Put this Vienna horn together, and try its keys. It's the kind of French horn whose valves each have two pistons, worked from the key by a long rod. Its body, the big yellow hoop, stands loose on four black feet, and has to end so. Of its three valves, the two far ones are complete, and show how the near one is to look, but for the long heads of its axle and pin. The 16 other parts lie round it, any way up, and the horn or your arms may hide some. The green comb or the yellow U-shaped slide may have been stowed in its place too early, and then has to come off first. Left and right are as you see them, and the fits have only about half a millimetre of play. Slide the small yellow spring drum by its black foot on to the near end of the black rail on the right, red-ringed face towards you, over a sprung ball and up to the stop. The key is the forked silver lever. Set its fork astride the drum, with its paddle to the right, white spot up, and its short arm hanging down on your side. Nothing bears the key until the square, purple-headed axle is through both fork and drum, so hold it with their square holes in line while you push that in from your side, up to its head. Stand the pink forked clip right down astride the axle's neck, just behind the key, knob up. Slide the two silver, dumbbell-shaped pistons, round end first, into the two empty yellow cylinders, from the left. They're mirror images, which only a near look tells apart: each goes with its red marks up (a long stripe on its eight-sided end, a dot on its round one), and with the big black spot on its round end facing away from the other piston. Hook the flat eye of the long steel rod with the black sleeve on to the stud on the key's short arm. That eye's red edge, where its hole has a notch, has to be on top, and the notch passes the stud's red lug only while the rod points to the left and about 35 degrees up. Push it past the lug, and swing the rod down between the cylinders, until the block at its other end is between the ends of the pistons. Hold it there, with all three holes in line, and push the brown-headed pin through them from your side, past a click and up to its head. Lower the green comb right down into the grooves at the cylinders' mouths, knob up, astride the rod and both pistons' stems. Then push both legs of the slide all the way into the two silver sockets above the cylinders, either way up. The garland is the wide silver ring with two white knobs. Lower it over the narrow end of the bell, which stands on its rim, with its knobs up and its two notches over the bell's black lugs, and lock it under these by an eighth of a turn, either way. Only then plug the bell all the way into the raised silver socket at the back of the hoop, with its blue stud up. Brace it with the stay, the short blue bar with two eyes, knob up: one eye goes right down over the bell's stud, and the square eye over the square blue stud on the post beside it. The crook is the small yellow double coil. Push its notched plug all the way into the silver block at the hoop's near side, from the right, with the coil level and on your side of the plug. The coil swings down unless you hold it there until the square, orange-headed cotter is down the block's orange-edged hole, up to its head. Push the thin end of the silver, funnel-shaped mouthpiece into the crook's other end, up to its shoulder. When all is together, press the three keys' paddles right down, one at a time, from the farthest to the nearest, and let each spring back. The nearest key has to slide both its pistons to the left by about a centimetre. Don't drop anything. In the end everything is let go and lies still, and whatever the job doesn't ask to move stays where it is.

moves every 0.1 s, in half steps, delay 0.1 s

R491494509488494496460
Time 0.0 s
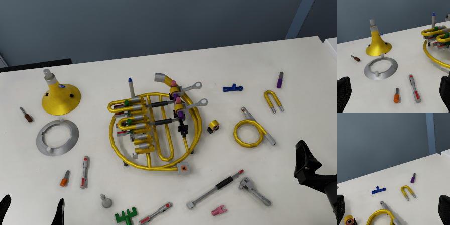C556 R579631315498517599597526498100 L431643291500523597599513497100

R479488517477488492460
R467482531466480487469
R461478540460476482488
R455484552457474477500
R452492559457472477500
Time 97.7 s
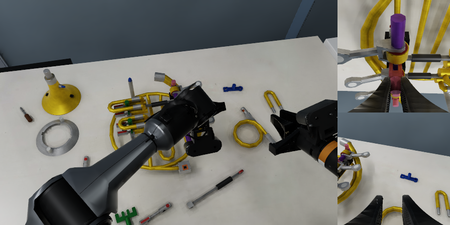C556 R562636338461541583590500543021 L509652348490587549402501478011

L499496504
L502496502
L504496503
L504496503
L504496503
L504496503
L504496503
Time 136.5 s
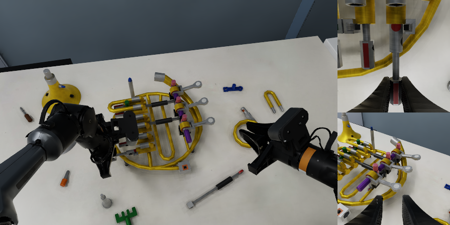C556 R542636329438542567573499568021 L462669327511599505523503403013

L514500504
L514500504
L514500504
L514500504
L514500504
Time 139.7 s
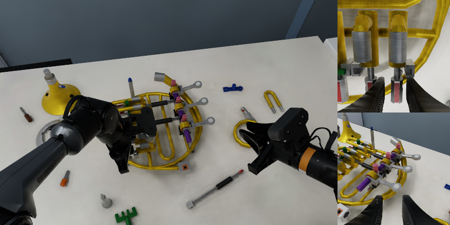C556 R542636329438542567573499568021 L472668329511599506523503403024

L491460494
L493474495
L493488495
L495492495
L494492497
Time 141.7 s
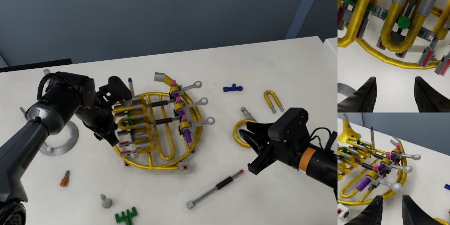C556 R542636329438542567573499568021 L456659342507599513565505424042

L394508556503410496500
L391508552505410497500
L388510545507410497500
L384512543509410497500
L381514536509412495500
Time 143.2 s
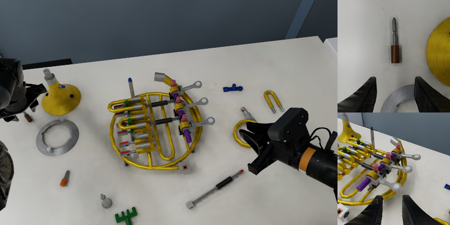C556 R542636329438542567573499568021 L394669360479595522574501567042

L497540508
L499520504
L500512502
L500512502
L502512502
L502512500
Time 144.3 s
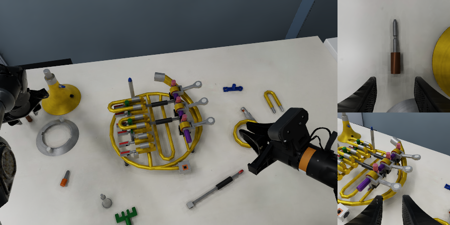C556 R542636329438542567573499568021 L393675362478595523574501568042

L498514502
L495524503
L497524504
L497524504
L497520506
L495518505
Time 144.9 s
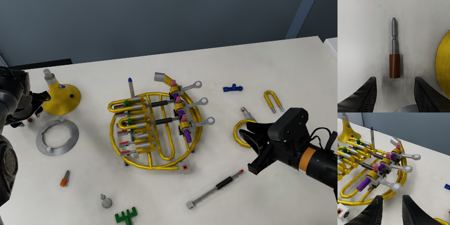C556 R542636329438542567573499568021 L393679362478595522574501567042

L495516503
L495514503500498498485
L493514503500498498485
L493514503500498500492
L495506505
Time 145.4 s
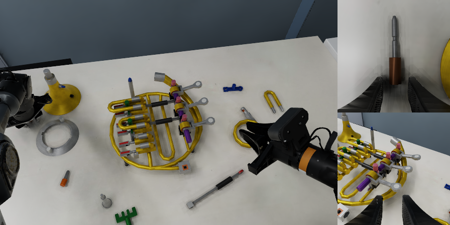C556 R542636329438542567573499568021 L392683363479595522574501567028

L497500506
L497498506
L497498506
L497496506
L499498504
hold
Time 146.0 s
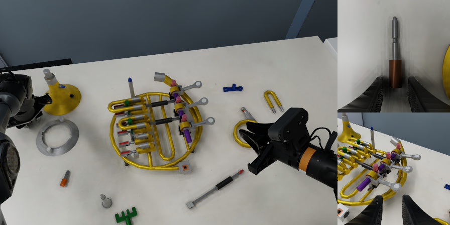C556 R542636329438542567573499568021 L392684363478595522574501568027

L500498502502500500482
L500498502502500500482
L500498500500500500492
hold
hold
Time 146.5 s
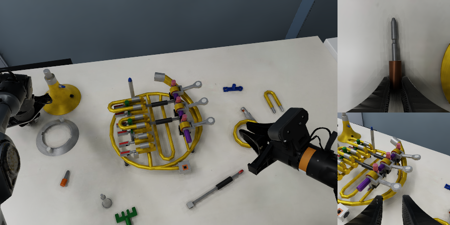C556 R542636329438542567573499568021 L392684364478595523573501568013

hold
L500498498500500500488
L500498498500500500488
L500500498500500500488
hold
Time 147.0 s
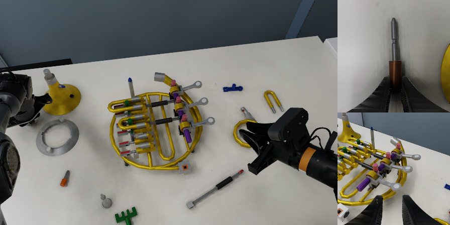C556 R542636329438542567573499568021 L392684364478595523574501568012

hold
hold
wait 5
R510494524497514506522 L500474500
R521490546494528511522 L498450500
R539488571487548518511 L511414494508514503490
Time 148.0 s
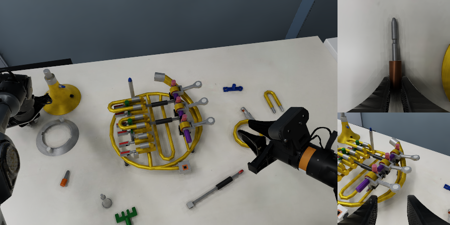C556 R542636330440541568575500566037 L392683363478595522573501568012

R554492583480560521500 L524388492515526506490
R558510580468568523500 L554378480522544503490
R560528572458570524500 L577382472524556502490
R551544550449570526500 L602396457526566500490
R543554533443570528500 L619406450529570498490
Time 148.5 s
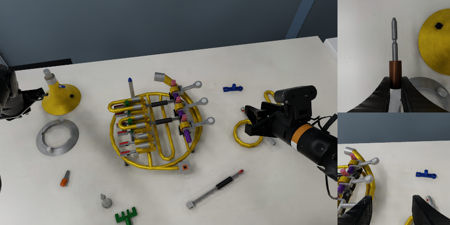C556 R551638345464549579593522529042 L398661357482592536587498550012

R538558518445572528500 L627418441533570499490
R535558508447574526500 L630426435535568499490
R526562488446574522500 L629434427538564500490
R518564473445572518500 L628442421540562500490
R497568445437562514500 L621452416544556503490
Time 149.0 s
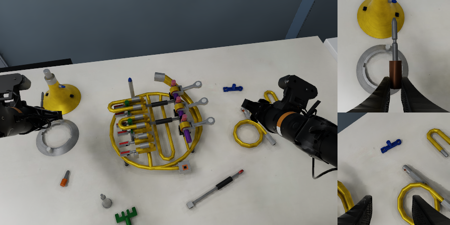C556 R557649348490573567587539471042 L422646341505582557600491504012

R478574422428558517500 L613458412546550503490
R453570398424548518500 L598468414546542503490
R439564383420542520500 L586474418544536501490
R432550380426532519500 L572480426543530499490
R429538386432524518500 L565484433541524498490
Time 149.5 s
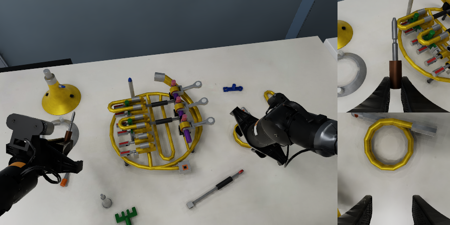C556 R548662332497596527564523427042 L443641321526563573595497469012

R437532401443518513500 L559480448535520493490
R443530414452514511500 L553474460532516487490
R465548442469508507500 L535476481522510489490
R481566465481504503500 L521480493513506494490
R495552481492500501500 L512486502505504495490
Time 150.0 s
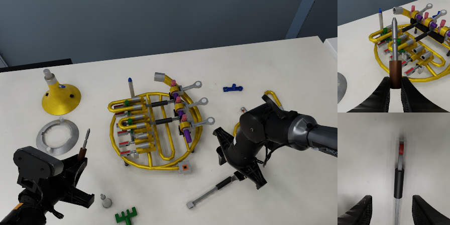C556 R536669316490599496554502416042 L453638311537545581591501458012

R500532488 L506492503
R502512490 L506492503
R504506488 L506494503
R504506486 L506496501
R506506487 L506496501
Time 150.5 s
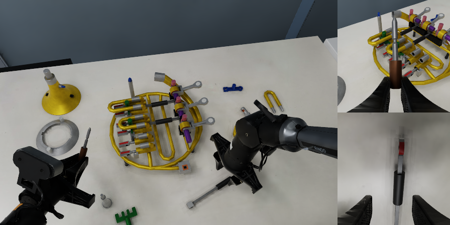C556 R536674316489599495554502416042 L453638311538543582591501458012

R504504490 L504496501
R503502494 L502496502
hold
hold
L500496500
hold
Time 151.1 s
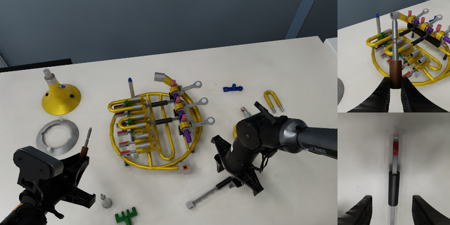C556 R536674314490599494554500416042 L454637311539543582590500457012

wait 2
R498514500500502500500
R498524498
R498524498
R498522500500504500500
R498522500
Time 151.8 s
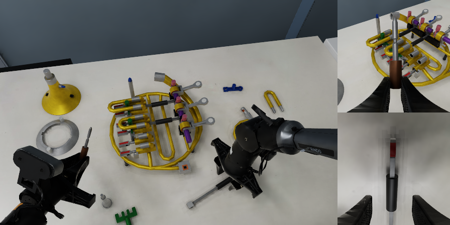C556 R536677314490599493553500415042 L454637311539543582590500457012

R498522500
R498520500
R498518500498502500485
R498518502500500500485
R498516500500500500492
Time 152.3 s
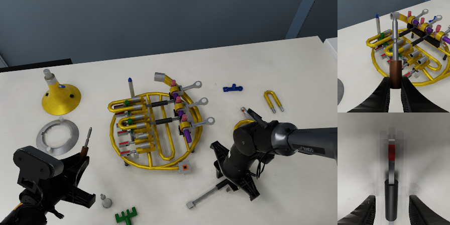C556 R536681313490599493552499415032 L454637311539543582590500457012

R498512502
R498506500
hold
hold
hold
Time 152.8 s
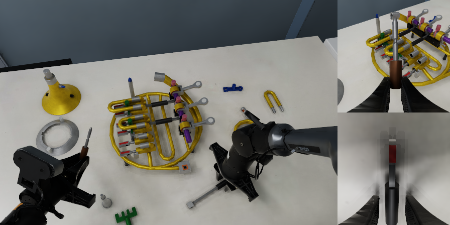C556 R536683313490599493552499415028 L454637311539543582590500457012

R500502502500500500482
R500502500500500500482
R500502500500500500492
hold
hold
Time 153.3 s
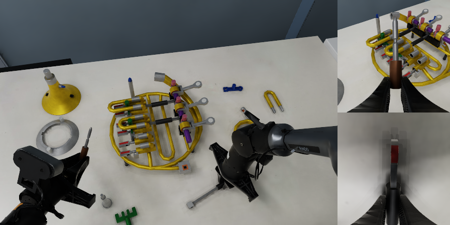C556 R536683313490599493552499415014 L454637311539543582590500457012

hold
R500500500500500500486
R500500500500500500486
R500500500500500500487
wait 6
R500482500
R502462500
R487440504495506507490
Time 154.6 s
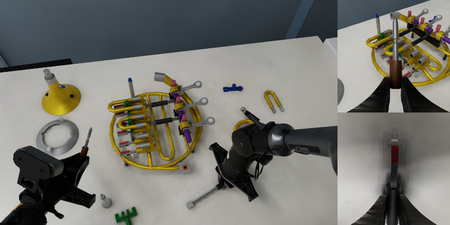C556 R536683313490599493552499415013 L454637311539543582590500457012

R473422506492510513490
R449424512486516526490
R431430513480522535490
R406434522476524549490
R388436531473526558490
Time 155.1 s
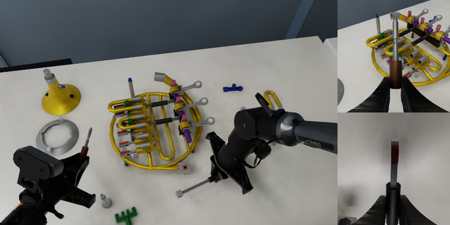C556 R527671314476596486544498410013 L454637311539543582590500457012

R388440543476526561490
R394440554480524562490
R413446563487522555490
R426450569493518547490
R445460564497512534490
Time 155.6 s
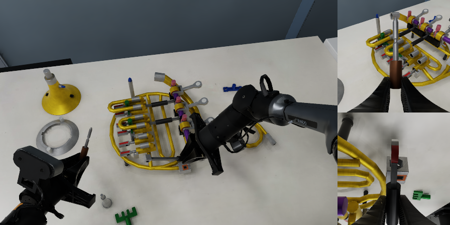C556 R507663324439577482526498404013 L454637311539543582590500457012

R460468559498508524490
R474474547499504516490
R484478540500500510490
R486480536505502507490
R489480529505502507490
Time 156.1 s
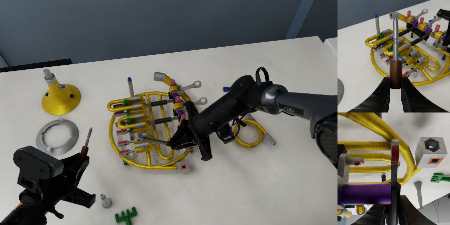C556 R501661332430569482522498403013 L454637311539543582590500457012

R494482515
R496484510
R497484508
R495484507
R497484506
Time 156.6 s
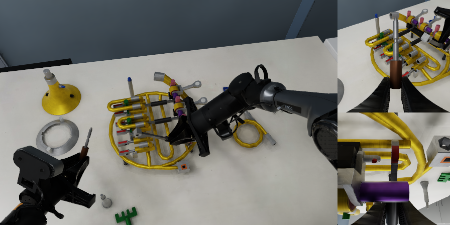C556 R501661335429569484521499402013 L454637311539543582590500457012

R497488504
R500492500
R500496498
hold
hold
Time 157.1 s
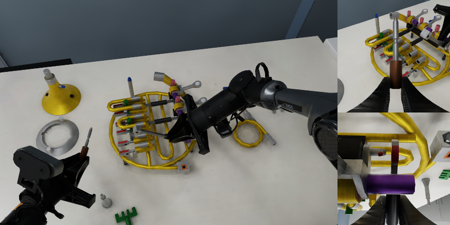C556 R500659335428568484521500402013 L454637311539543582590500457012

hold
R500500500
R500502500
R499502504
R499502508
R498502510
R498504512
R499504508
R501506506
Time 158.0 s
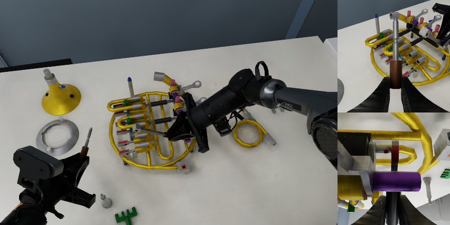C556 R500659336428567484522500402013 L454637311539543582590500457012

R501504506
R501504506
R501504506
R501504506
R501504504
R501502504
hold
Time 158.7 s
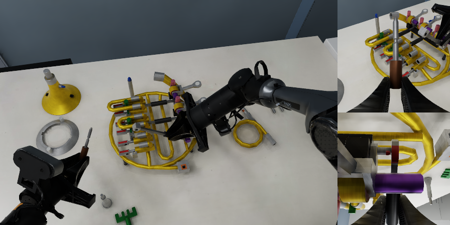C556 R500659337428567484521499402013 L454637311539543582590500457012

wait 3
R500504500
hold
R500504502
R499502504
R499502508
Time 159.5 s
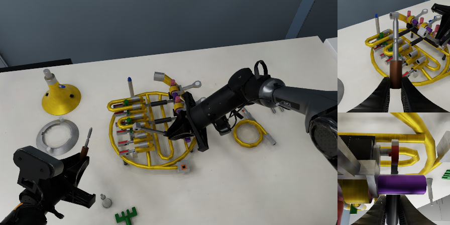C556 R500659337428568484521500402013 L454637311539543582590500457012

R498502510
R499502508
R499502506
hold
hold
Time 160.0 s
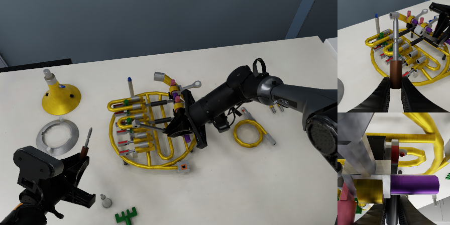C556 R499659340428568485521500402013 L454637311539543582590500457012

hold
hold
R496506497502500486490
R492512497506500473490
R490516498510500461490
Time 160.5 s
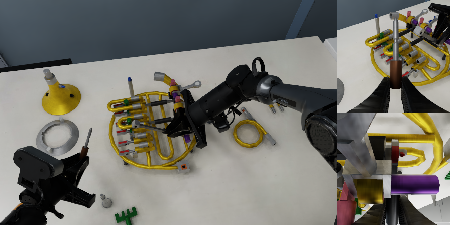C556 R499660339430570484521499402013 L454637311539543582590500457012

R492518499513502457490
R494520499513502455490
R496520499511502457490
R496514499509502471490
R498514500507502471490
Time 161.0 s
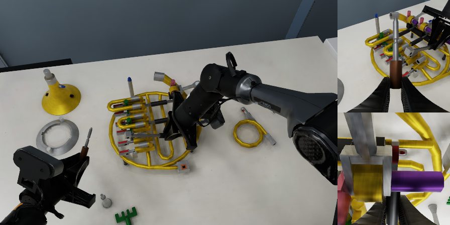C556 R497663339453588489522500403013 L454637311539543582590500457012

R500516500509500469490
R498512500508500473490
R500512498508500475490
R502512498506500475490
R502508498505500483490
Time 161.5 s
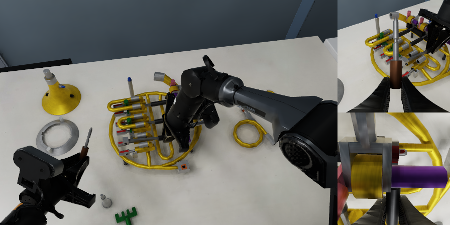C556 R497666339469595493521500402013 L454637311539543582590500457012

R502504500504498490490
hold
hold
hold
hold
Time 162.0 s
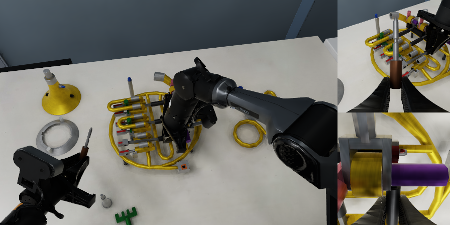C556 R497667339474596495521500402013 L454637311539543582590500457012

R502504498501498494490
R500506498502500490490
R502506498502500486490
R502508498502500484490
R504508499502500484490
